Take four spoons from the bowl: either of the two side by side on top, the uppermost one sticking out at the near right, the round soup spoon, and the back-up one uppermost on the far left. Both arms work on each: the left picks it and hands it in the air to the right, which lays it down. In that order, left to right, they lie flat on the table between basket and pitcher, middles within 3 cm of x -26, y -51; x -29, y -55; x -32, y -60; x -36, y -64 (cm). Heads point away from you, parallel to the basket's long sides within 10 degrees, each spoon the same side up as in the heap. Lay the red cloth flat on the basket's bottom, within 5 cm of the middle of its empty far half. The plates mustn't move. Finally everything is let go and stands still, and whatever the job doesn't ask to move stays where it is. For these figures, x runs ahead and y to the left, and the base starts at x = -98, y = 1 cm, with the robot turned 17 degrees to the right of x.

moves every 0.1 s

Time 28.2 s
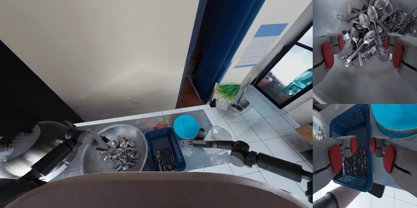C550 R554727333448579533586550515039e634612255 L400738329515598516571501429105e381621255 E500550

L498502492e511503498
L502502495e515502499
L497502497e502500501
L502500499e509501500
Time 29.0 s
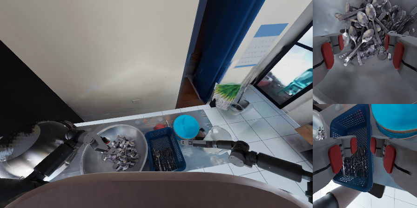C550 R554726333448579533585550515040e634612255 L400738328515598515570501429105e384622254 E500550

L498501499e497499502
L503500500e505500501
L497500499e495499501
L503500500e505500501
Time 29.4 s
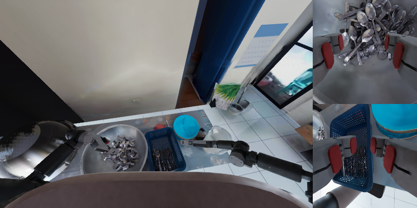C550 R554726333448579533585550515039e634612255 L400739327515598515571500430105e384622254 E500550

L498500499e495499501
Le503500501
L497501498e497499501
L503500500e505500501
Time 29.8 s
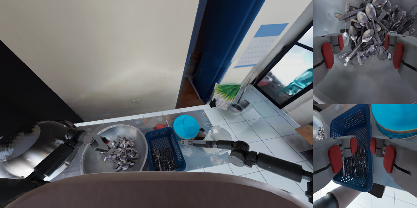C550 R554726333448579533585550515040e634612255 L400738328515598515570501429105e384622254 E500550

L498500500e495499501
L503500500e505500501
L497500499e495499501
L503500500e504500501
